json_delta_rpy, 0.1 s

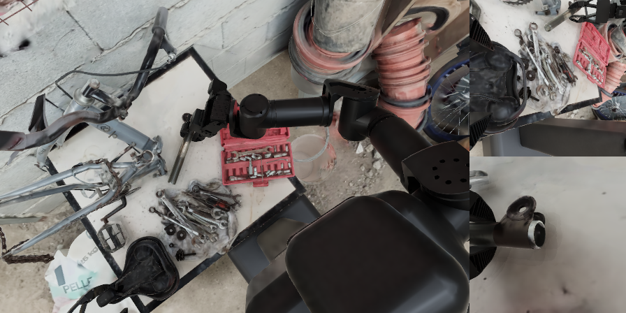R 494 51 36, 23 47 -85, -72 -51 -48, 27. L 213 458 163, 7 -77 -63, -98 5 -17, 72. Camera 219 67 965, 13 -10 -99, -60 -80 0

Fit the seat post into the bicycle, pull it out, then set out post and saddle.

{"right": {"position": {"x": 0.2, "y": -0.3, "z": -1.6}, "grip": 0.00}}
